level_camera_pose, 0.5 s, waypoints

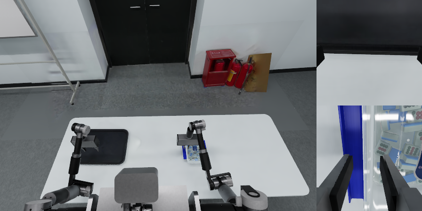R 180 1167 541, 0 100 0, 100 0 1, 23. L -500 1119 506, -1 100 -3, 100 1 0, 82. Camera 1258, -2 78 63, 100 2 0
R545792385500600500600500501023 L375780377499600497600501500082

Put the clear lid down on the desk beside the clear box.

R545793385500600500600500501023
